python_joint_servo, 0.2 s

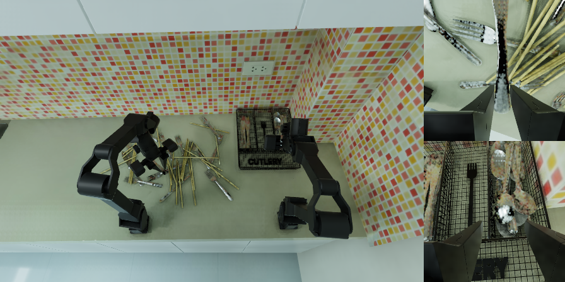R joints -6 66 34 -18 -1 1, 302 -307 91, 63 -4 -77, -10 -99 -3, 45. L joints -10 90 61 -74 14 -49, 197 200 87, -25 -20 -95, 64 -77 -1, 14. Camera -192 -15 896, 54 1 -84, -2 -100 -3
right.servo_j([-0.097, 1.152, 0.587, -0.318, -0.022, 0.022])
right.gripper.move(0.045)
left.servo_j([-0.183, 1.562, 1.062, -1.295, 0.241, -0.857])
left.gripper.move(0.014)

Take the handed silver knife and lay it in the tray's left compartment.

right.gripper.move(0.046)
left.servo_j([-0.251, 1.493, 1.055, -1.316, 0.221, -0.934])
left.gripper.move(0.000)
